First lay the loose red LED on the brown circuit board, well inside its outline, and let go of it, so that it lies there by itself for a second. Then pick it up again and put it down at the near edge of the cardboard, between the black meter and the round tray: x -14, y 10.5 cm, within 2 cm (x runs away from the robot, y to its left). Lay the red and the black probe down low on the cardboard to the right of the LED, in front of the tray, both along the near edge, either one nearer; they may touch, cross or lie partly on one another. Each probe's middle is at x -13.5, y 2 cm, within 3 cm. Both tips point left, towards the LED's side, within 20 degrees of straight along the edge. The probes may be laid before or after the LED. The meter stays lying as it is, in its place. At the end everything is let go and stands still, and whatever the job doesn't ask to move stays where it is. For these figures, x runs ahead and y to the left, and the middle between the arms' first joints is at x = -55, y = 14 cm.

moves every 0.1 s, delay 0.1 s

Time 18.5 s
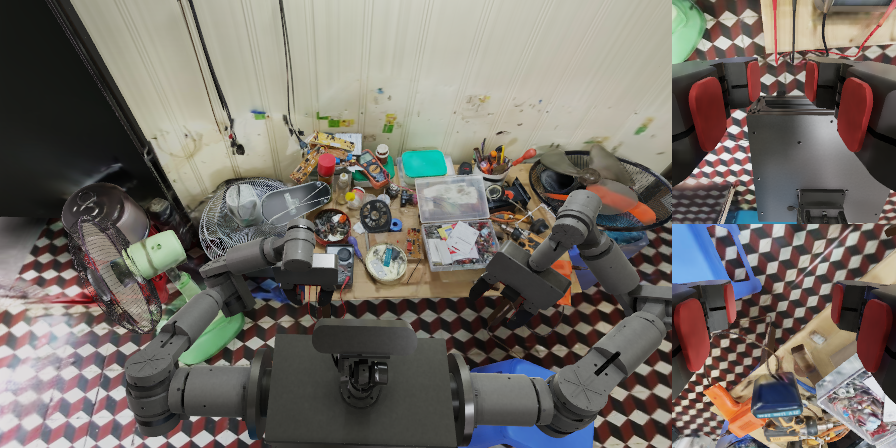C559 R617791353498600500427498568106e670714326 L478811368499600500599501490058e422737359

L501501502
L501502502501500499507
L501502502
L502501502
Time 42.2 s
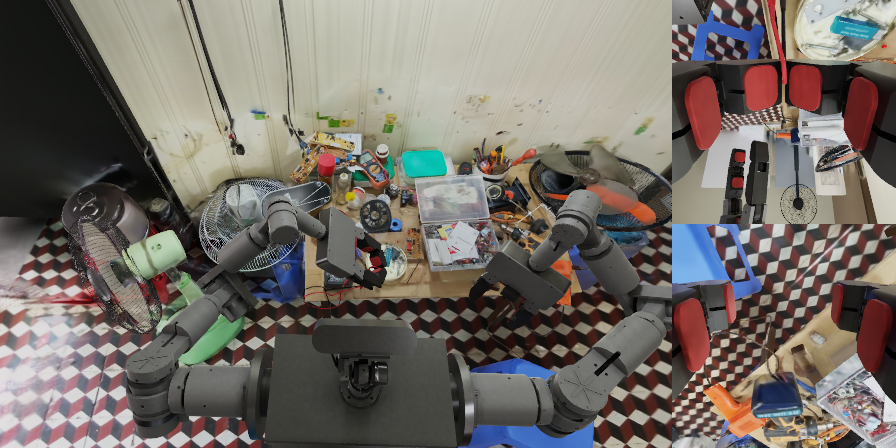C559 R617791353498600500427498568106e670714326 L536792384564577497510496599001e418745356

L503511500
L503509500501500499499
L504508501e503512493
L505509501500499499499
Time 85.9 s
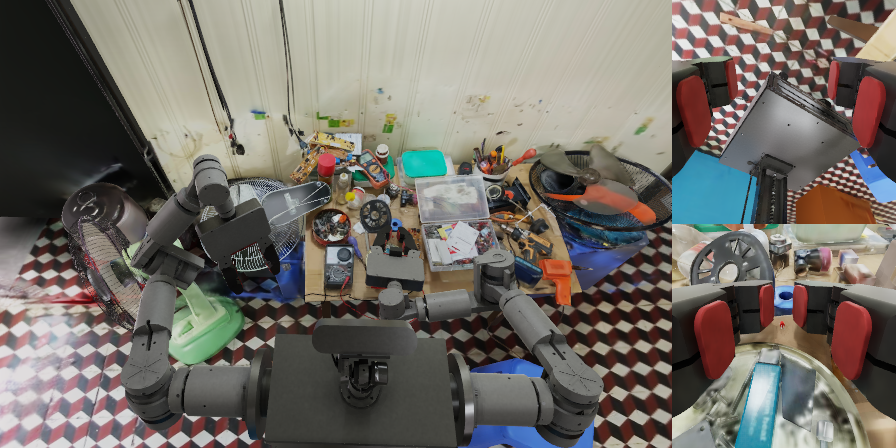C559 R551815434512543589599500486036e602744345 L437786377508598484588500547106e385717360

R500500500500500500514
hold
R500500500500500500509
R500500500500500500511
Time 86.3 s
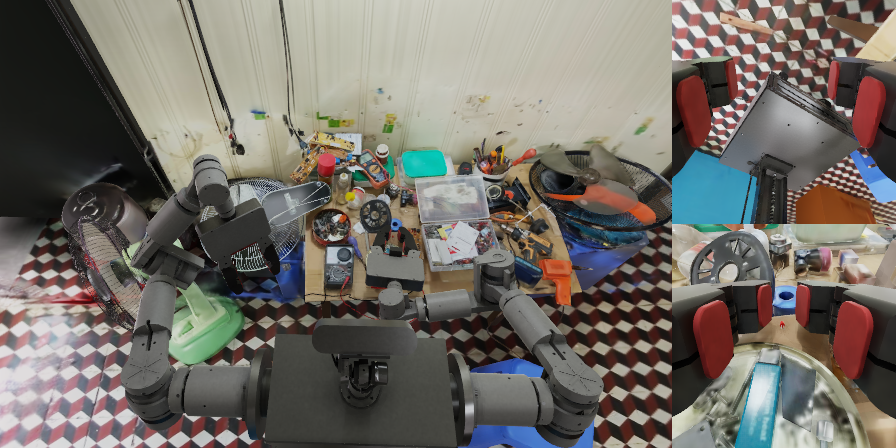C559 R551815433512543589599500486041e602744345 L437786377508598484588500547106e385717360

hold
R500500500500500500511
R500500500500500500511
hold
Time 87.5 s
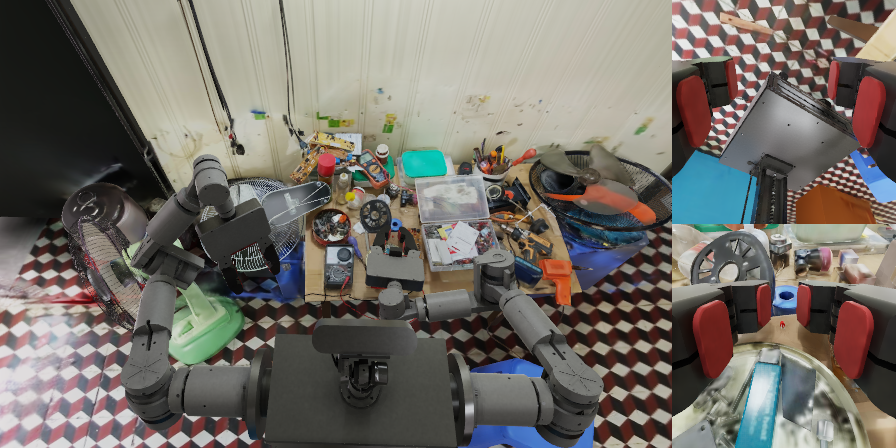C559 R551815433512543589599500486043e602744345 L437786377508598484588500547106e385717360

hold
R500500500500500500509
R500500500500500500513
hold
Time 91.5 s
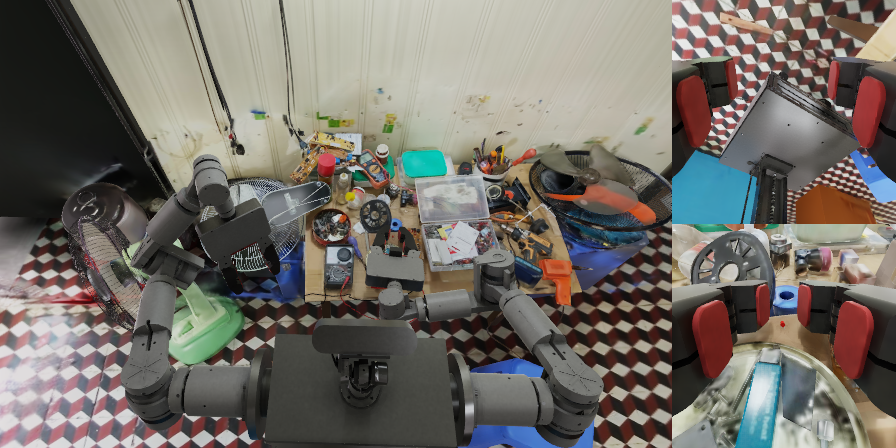C559 R551815433512543589599500486041e602744345 L437786377508598484588500547106e385717360

R500500500500500500521
hold
R500500500500500500509
R500500500500500500516
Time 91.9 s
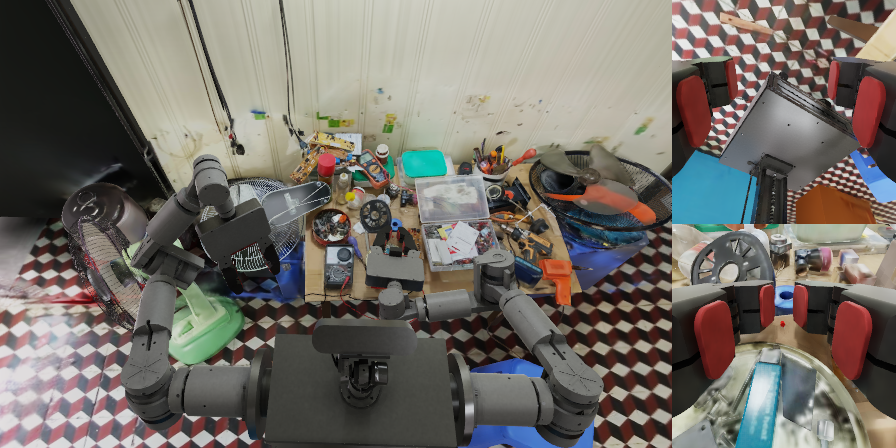C559 R551815433512543589599500486039e602744345 L437786377508598484588500547106e385717360

hold
R500500500500500500507
R500500500500500500523
hold
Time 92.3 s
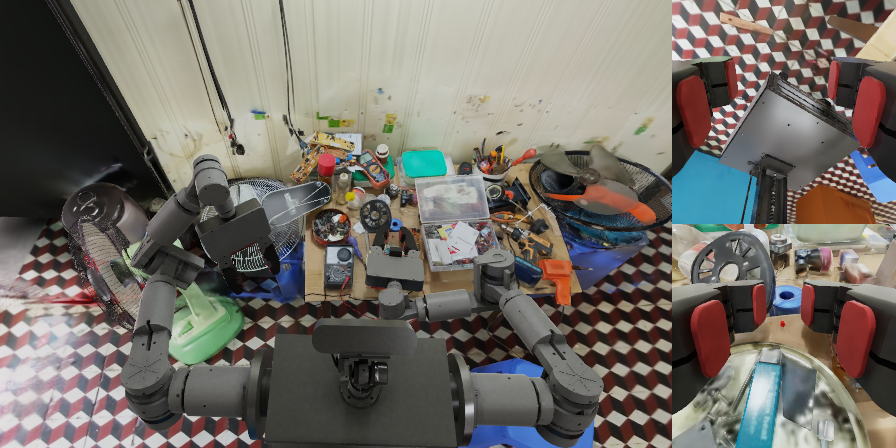C559 R551815433512543589599500486042e602744345 L437786377508598484588500547106e385717360

R500500500500500500508
R500500500500500500517
hold
R500500500500500500507
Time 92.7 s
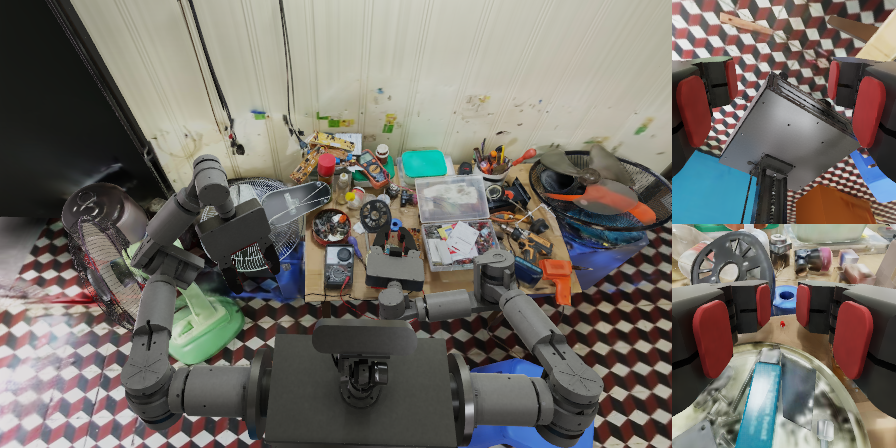C559 R551815433512543589599500486038e602744345 L437786377508598484588500547106e385717360

R500500500500500500522
hold
R500500500500500500508
R500500500500500500516
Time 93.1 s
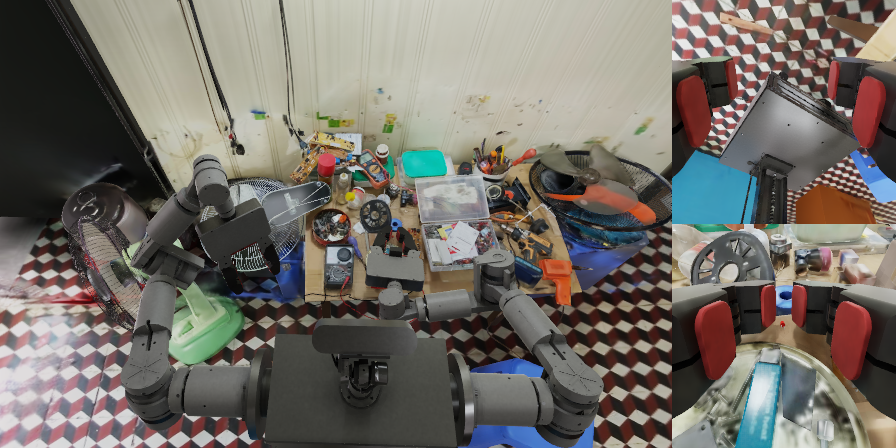C559 R551815433512543589599500486038e602744345 L437786377508598484588500547106e385717360

hold
R500500500500500500507
R500500500500500500520
hold
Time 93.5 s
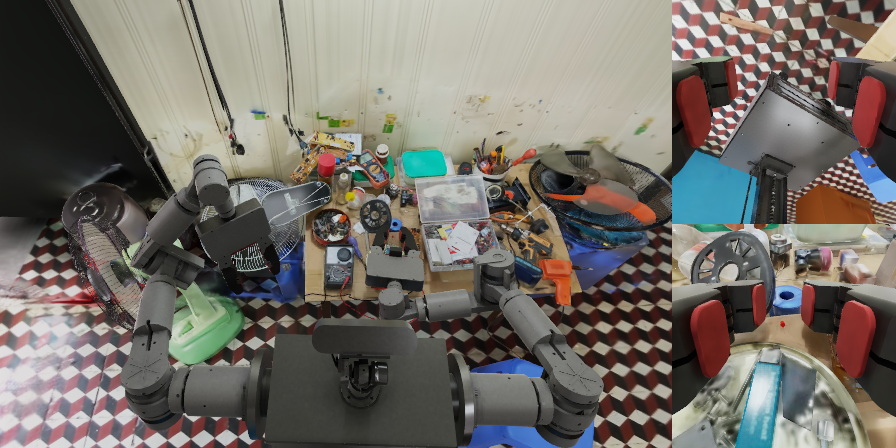C559 R551815433512543589599500486045e602744345 L437786377508598484588500547106e385717360

R500500500500500500505
R500500500500500500514
hold
hold
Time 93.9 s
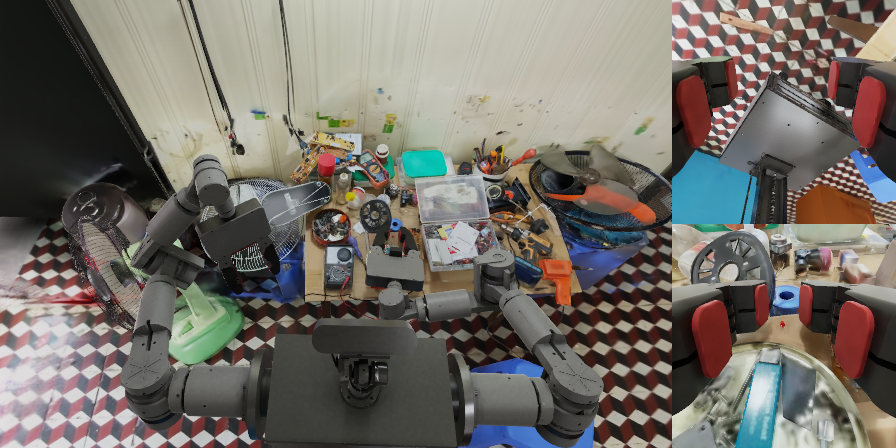C559 R551815433512543589599500486032e602744345 L437786377508598484588500547106e385717360

R500500500500500500514
hold
hold
R500500500500500500509
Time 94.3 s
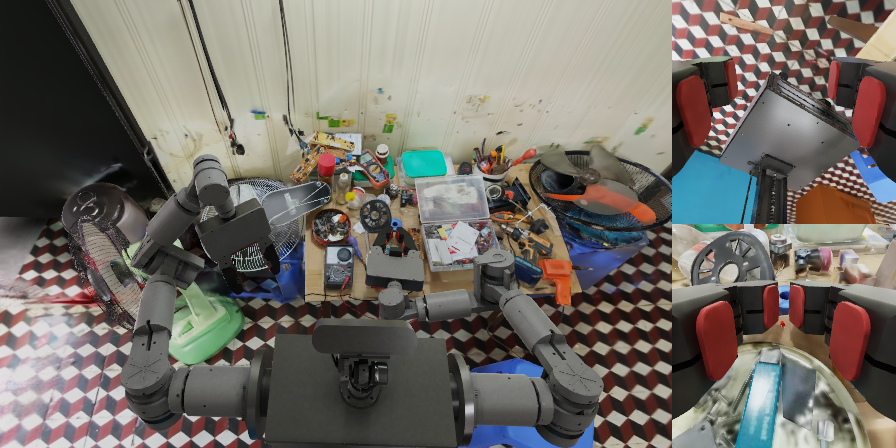C559 R551815433512543589599500486034e602744345 L437786377508598484588500547106e385717360

hold
hold
R500500500500500500512
hold
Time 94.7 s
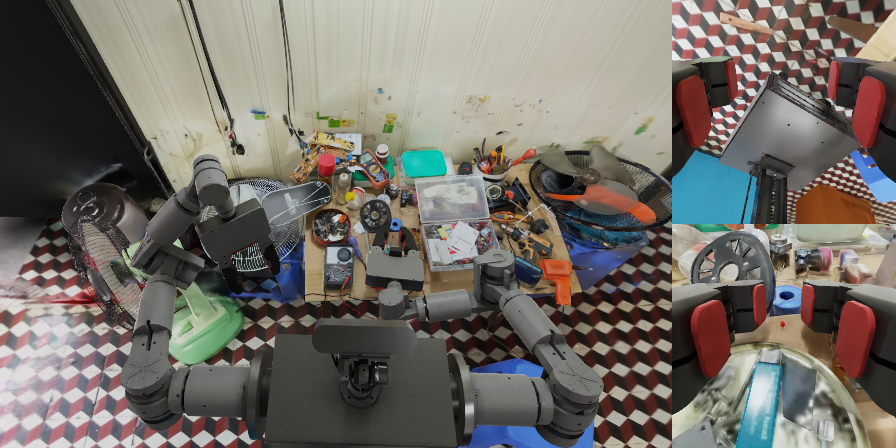C559 R551815433512543589599500486045e602744345 L437786377508598484588500547106e385717360

hold
R500500500500500500517
hold
R500500500500500500509
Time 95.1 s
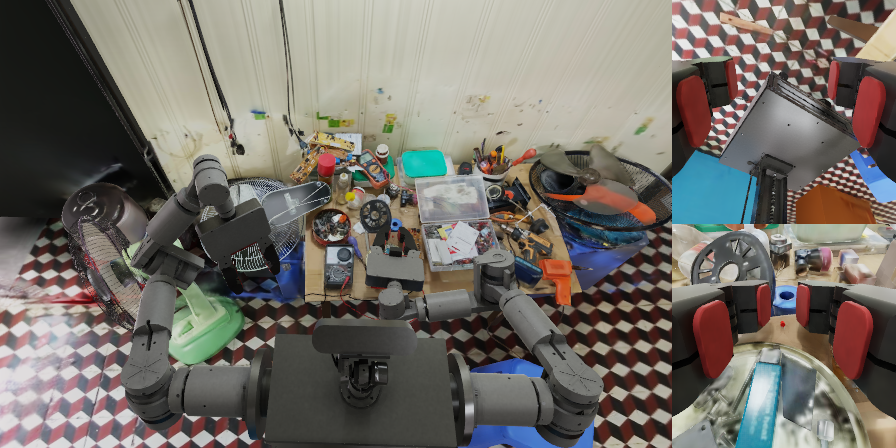C559 R551815433512543589599500486035e602744345 L437786377508598484588500547106e385717360

R500500500500500500514
hold
R500501499500500500523
R499501498500500500519
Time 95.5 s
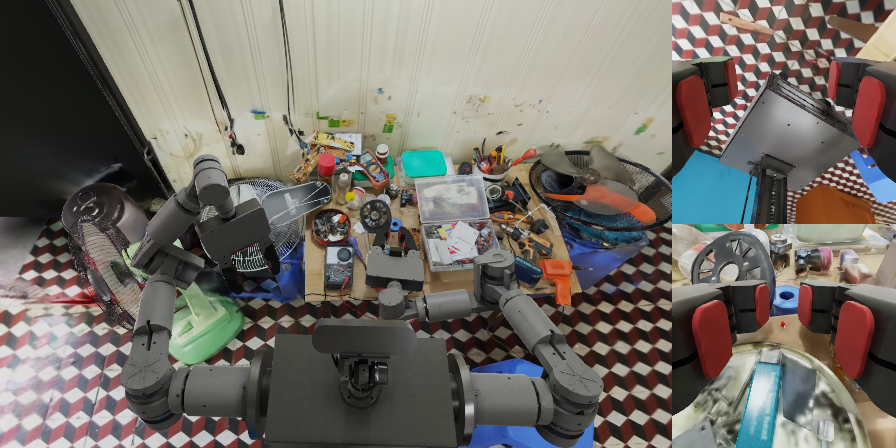C559 R551815433512543589599500487048e602744345 L437786377508598484588500547106e385717360

R499501498
R499502498500500500518
R500502498
R500501498500501500505e501509496
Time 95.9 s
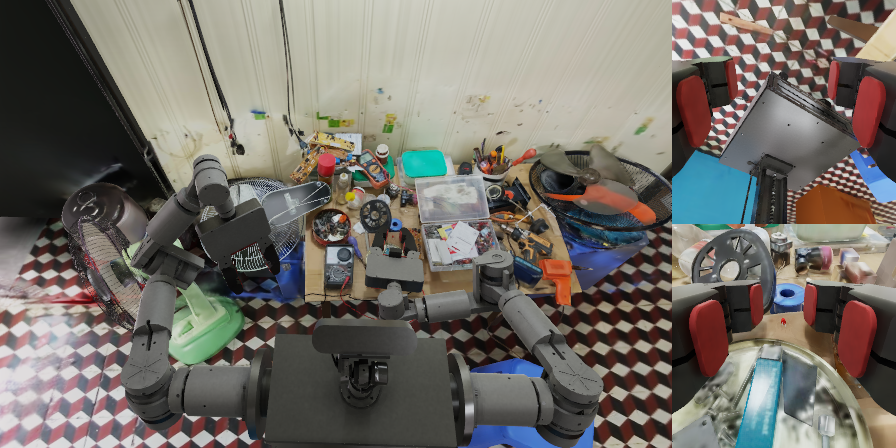C559 R550815433512543589599500487054e601745345 L437786377508598484588500547106e385717360

R499501498500501500516e501510495
R499502498
R499502498500500500505
R500501499500500500518
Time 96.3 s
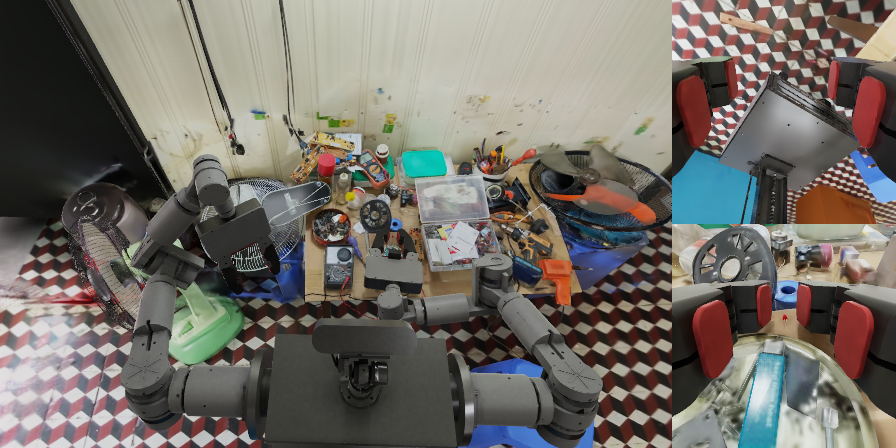C559 R550816432513543589599500486048e601748344 L437786377508598484588500547106e385717360

hold
hold
R500500499500500500512
hold
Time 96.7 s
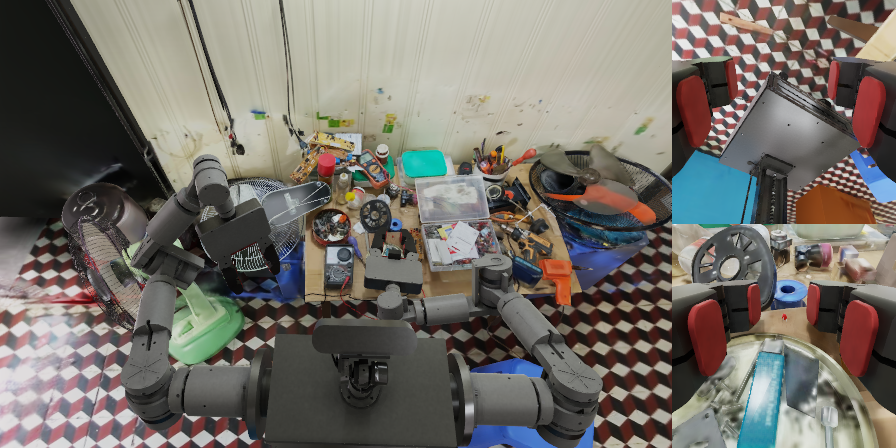C559 R550816432513543589599500486058e601748344 L437786377508598484588500547106e385717360

hold
R500500500500500500512
hold
hold
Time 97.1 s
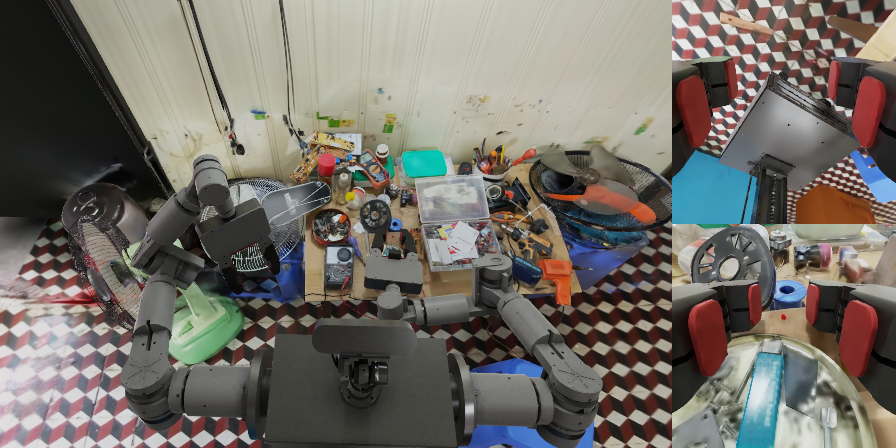C559 R550816432513543589599500486047e601748344 L437786377508598484588500547106e385717360

R500500500500500500513
R500500500500500500505
hold
R500500500500500500514
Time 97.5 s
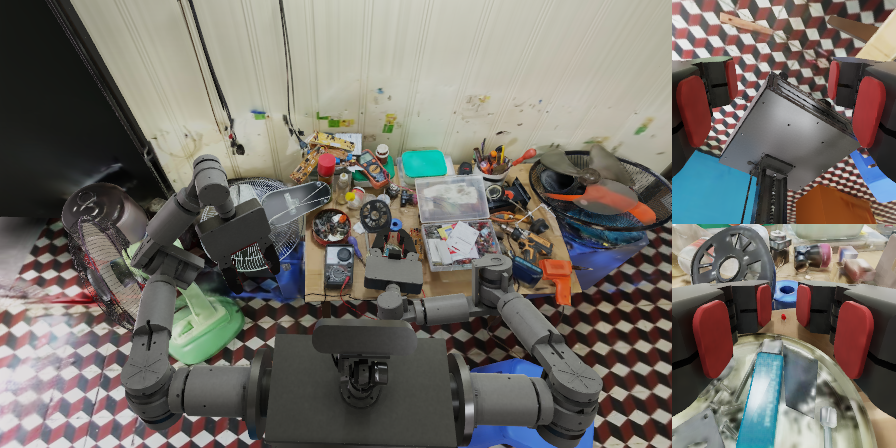C559 R550816432513543589599500486036e601748344 L437786377508598484588500547106e385717360

R500500500500500500507
hold
R500500500500500500510
R500500500500500500509
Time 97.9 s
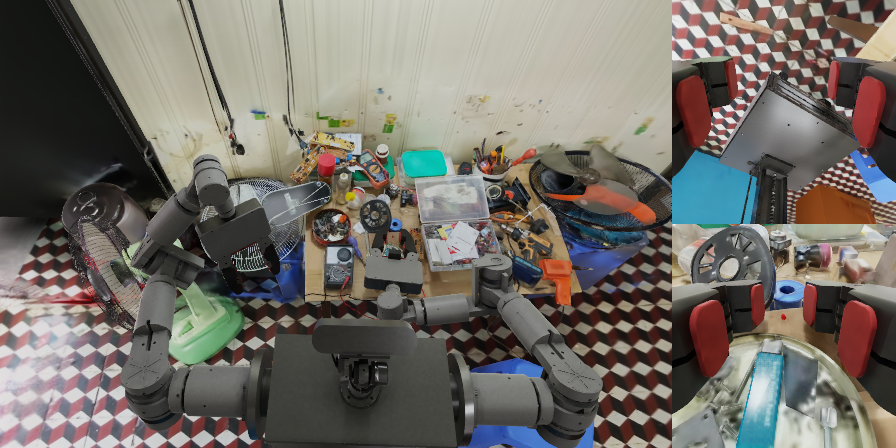C559 R550816432513543589599500486051e601748344 L437786377508598484588500547106e385717360

hold
R500500500500500500507
R500500500500500500513
hold
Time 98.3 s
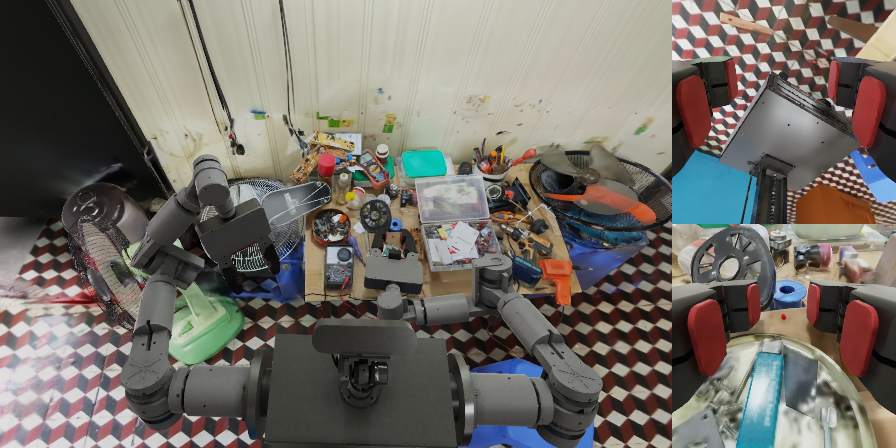C559 R550816432513543589599500486056e601748344 L437786377508598484588500547106e385717360

R500500500500500500505
R500500500500500500517
hold
R500500501500500500505
